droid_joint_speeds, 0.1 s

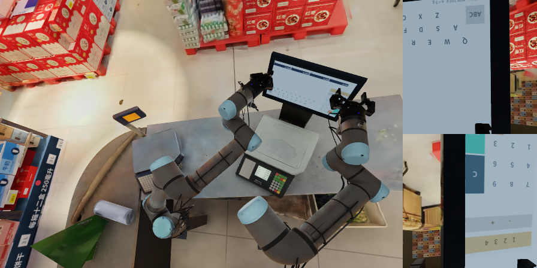R joints 41 -89 99 -172 -53 -5, 634 -587 561, 95 -18 -24, 21 97 10, 88. L joints 42 -52 49 -162 -82 -6, 750 -278 561, 75 -62 -24, 62 78 -7, 0. Camera 144 -199 1398, 33 25 -91, 9 -97 -24

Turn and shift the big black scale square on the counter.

[0.06, 0.04, -0.01, -0.04, -0.06, 0.02, 0.01, 0.00, 0.08, -0.10, 0.01, 0.03, 0.00, 1.00]
